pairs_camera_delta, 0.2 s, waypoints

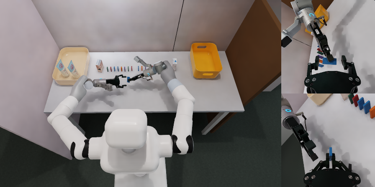R -82 -104 1316, -85 28 46, 36 -34 87, 6. L -120 -91 1279, 95 -9 29, -1 94 34, 58. Camera 1184, -1 -50 -87

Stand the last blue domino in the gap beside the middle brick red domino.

R: position x=+6 y=-10 z=+14 rotation rx=+2.3 ry=+4.5 rz=+3.7 grip=-6 | L: position x=-6 y=+4 z=-8 rotation rx=-4.9 ry=-1.7 rz=-7.6 grip=+1
